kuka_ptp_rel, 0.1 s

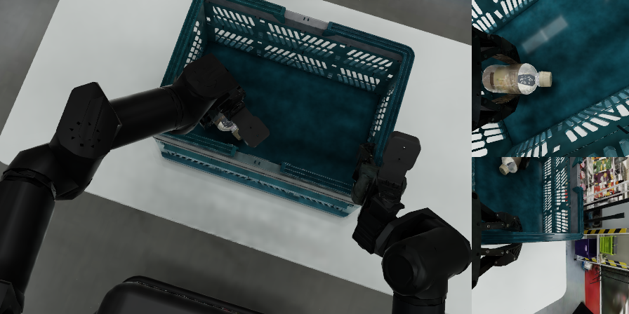R joints -5 -23 6 -119 -66 67 -50, 503 -216 221, 68 -1 -73, -1 -100 0, 19. L joints -67 10 -110 -45 -2 10 -50, 541 115 30, 12 3 -99, -85 52 -9, 55. Camera 150 -47 1333, 22 7 -97, 32 -95 0

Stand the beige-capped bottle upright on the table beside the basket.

R: GRIP(7.7)
L: PTP_REL {A1 -0.02, A2 0.06, A3 0.00, A4 -0.10, A5 0.00, A6 0.00, A7 0.04}
L: GRIP(46.8)
